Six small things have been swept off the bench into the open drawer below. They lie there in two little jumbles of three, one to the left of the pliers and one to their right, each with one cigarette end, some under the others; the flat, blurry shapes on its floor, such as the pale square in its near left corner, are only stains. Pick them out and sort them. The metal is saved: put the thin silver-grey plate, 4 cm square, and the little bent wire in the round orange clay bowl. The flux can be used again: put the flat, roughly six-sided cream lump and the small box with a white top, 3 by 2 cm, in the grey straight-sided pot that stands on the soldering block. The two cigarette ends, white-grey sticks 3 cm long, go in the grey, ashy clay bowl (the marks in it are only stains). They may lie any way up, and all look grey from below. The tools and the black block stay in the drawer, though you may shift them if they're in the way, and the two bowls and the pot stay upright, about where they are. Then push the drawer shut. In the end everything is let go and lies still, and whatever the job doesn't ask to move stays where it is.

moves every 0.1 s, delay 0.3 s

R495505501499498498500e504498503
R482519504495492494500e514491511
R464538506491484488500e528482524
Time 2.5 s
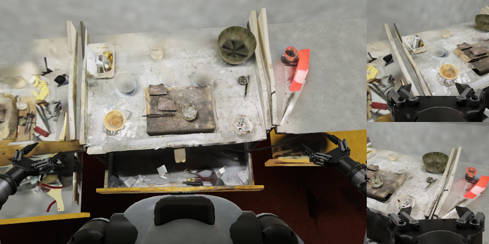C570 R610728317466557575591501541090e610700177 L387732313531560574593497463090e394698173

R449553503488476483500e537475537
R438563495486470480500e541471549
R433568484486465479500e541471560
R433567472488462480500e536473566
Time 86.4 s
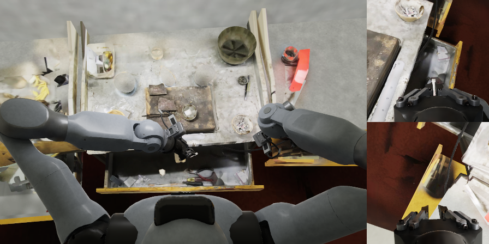C570 R605744321552585508460516590020e602613268 L517774319554584502534480408005e401664310

L563495544494474494495e550543520
L556497531490476495495e548542514
L547501517488479497495e543539508
L536503508488482498495e537533504
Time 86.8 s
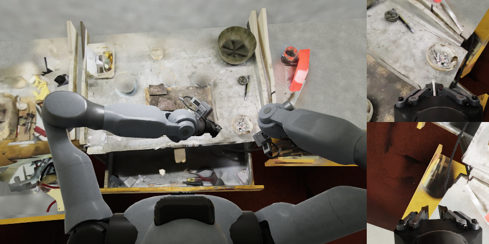C570 R605744321552585508460516590020e602613268 L545772343556580522563477426005e420678321

L527503500489486498495e528525501
L515503500493492499495e516515500
L507502500497497500495e507507500
hold
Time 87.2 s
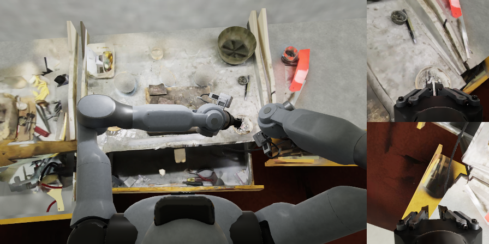C570 R605744321552585508460516590020e602613268 L562772348551582524580465451005e436692324

hold
hold
L500501498
hold
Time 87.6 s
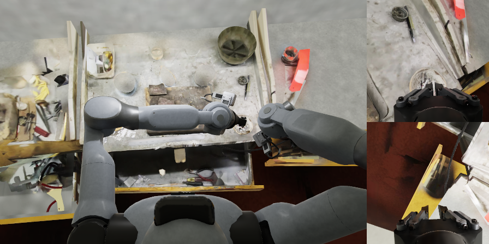C570 R605744321552585508460516590020e602613268 L565772348550583524582463457005e439695324

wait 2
L500506499
L499511499
L499514500e503488503
L499513501e504483504
L497510503
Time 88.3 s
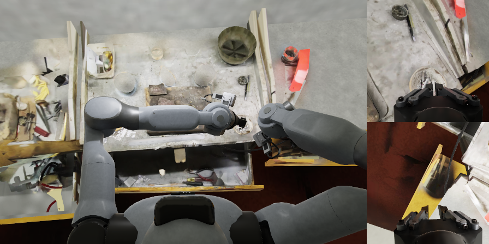C570 R605744321552585508460516590020e602613268 L565774348550583523582463457005e440695324

L498508502
L500507501
L500508501e504489502
L500505501e505486503
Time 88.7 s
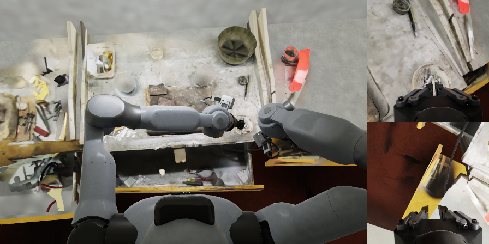C570 R605744321552585508460516590020e602613268 L564778348550584523582463457005e441692325

L498501503502500500514
L500499503501500500510
L499500501500500500507
hold
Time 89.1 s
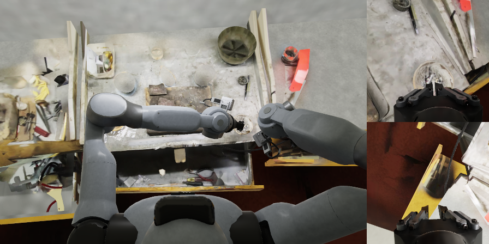C570 R605744321552585508460516590020e602613268 L565781347550583523582462457006e442690325

hold
hold
L500493501
L500487501
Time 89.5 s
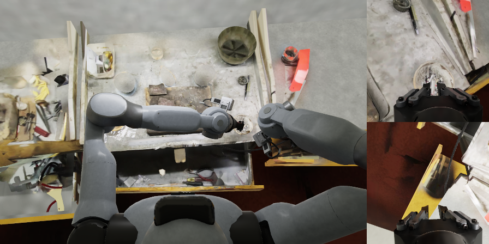C570 R605744321552585508460516590020e602613268 L564781347550583523582462457014e442689325

L500483502
L499490501
L500492501501500500531
L499492500500500500531e500491501
L500493501500500500522e500491501
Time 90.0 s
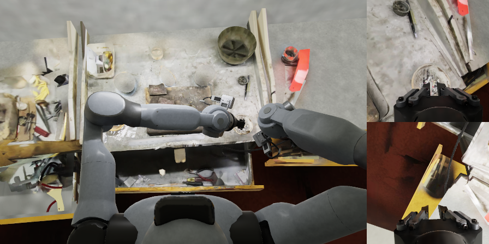C570 R605744321552585508460516590020e602613268 L565777348551583523582462457014e441687325

L499497502501500500506
hold
hold
hold
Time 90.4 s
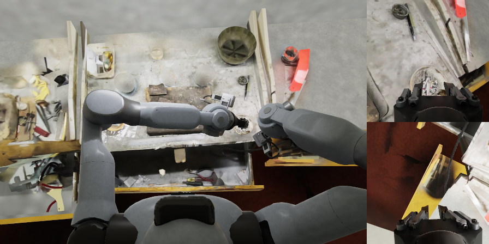C570 R605744321552585508460516590020e602613268 L565774348551583524582462457044e441685325

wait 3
L497500496e498500500
L489498484499499501500e490500499
L477496467497497502500e480501497
L468492451496497502500e472502495
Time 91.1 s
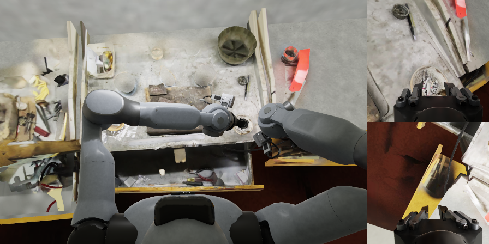C570 R605744321552585508460516590020e602613268 L564774347551583524582462457045e440685325

L461489438496497503500e466502492
L456487431495497503500e465503491
L454486429494497503500e465502489
L455487436495498503500e469502489
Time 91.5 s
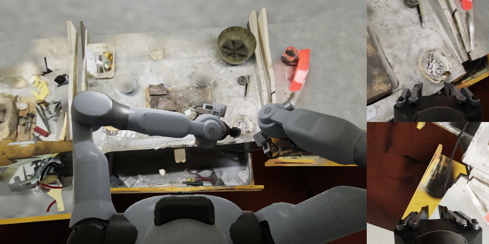C570 R605744321552585508460516590020e602613268 L553772335546585525586464463045e432685324

L464489447496499503500e476502491
L476493465497500502500e485501494
L491497484e494501497
L498500496
